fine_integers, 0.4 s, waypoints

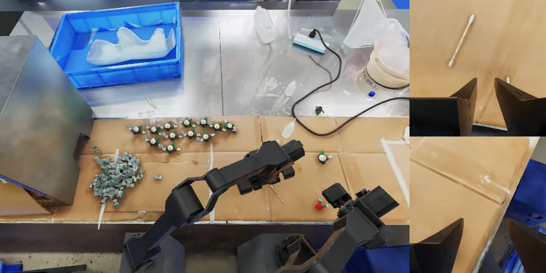R 126 -433 70, 26 -50 -83, -88 -48 1, 54. L 226 -165 50, 2 -8 -100, 32 -94 8, 21. Camera -21 24 833, 48 1 -87, 1 -100 -1
12592,-43335,7016,23557,-14001,7201,5354,22635,-16535,4993,30237,4957,90,2144

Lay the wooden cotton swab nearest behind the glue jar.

12657,-43321,7052,23571,-13971,7211,5332,20085,-22962,5129,29274,8044,54,2137
